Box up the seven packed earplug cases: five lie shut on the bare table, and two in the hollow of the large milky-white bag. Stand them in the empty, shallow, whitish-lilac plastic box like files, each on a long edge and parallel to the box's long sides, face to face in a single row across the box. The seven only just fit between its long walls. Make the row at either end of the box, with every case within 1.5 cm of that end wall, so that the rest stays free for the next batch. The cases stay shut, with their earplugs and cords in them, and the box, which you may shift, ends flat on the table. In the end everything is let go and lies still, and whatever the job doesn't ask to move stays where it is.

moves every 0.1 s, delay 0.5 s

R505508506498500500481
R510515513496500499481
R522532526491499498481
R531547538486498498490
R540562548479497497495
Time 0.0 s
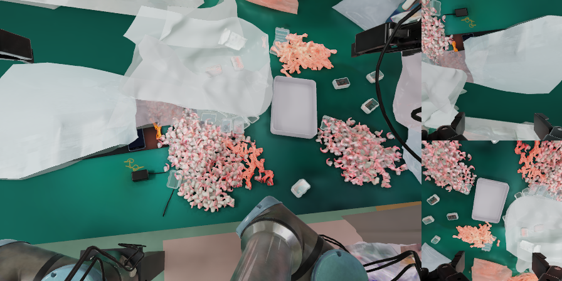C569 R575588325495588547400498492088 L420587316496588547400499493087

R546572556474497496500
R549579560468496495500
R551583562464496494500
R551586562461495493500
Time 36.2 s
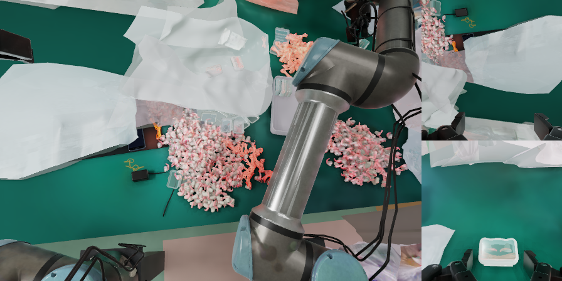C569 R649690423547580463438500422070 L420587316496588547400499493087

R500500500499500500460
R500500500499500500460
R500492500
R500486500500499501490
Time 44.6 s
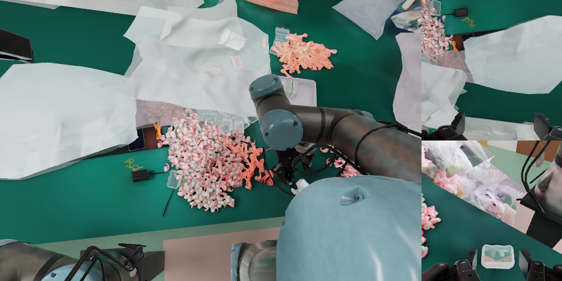C569 R573681288547571447425500434059 L420587316496588547400499493087

hold
R502505498500500500510
R503510496500500500510
R504518495500500500510
R504524495499500500510
R503523496
R502520497
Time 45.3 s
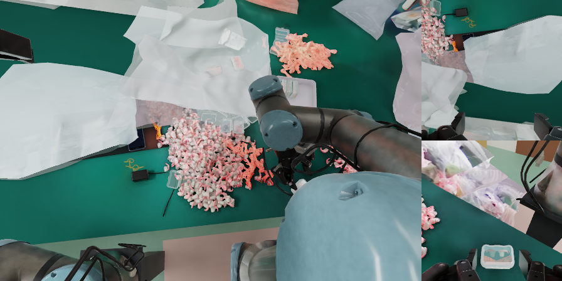C569 R573682287547571447425500434059 L420587316496588547400499493087

R502513498
R501508499
R501504500
hold
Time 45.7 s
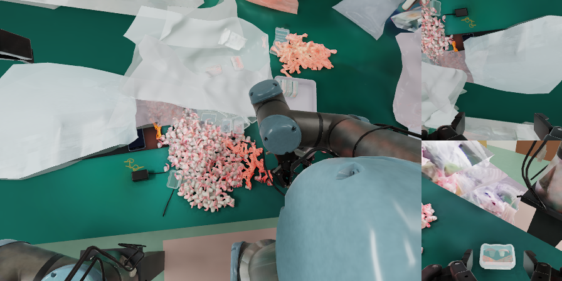C569 R573686286547571447425500434070 L420587316496588547400499493087

hold
R501500500500500500460
R501500500500500500460
R500499500500500500460
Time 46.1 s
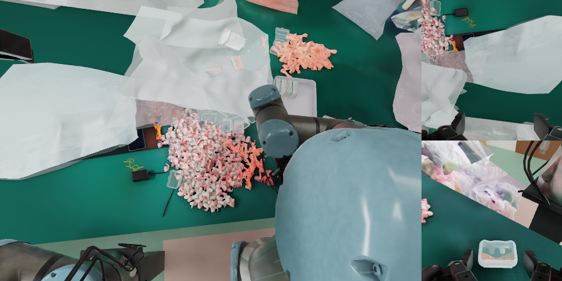C569 R574689286546570446425500434070 L420587316496588547400499493087

hold
R500499500500500500460
R500499500500500500460
R500499501501500500460
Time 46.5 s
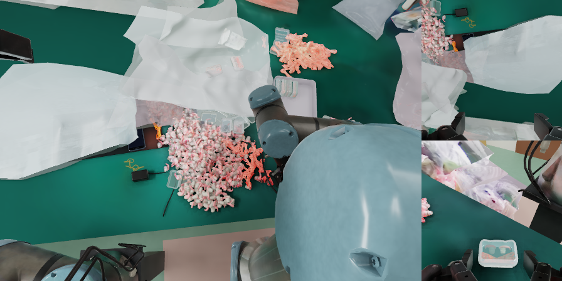C569 R574689286546570446425500434070 L420587316496588547400499493087

R500500501501500500460
hold
hold
R500493500
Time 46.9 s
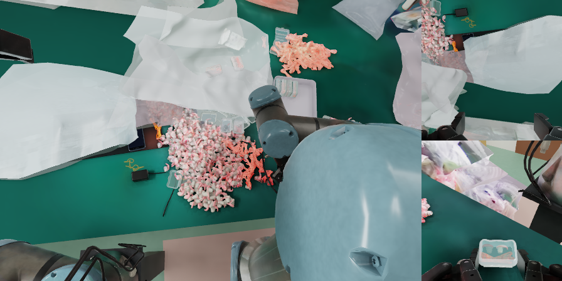C569 R574689286546570446425500434054 L420587316496588547400499493087

R500485500
R501470509503497506490
R503457519506494511490
R506451540512490521490
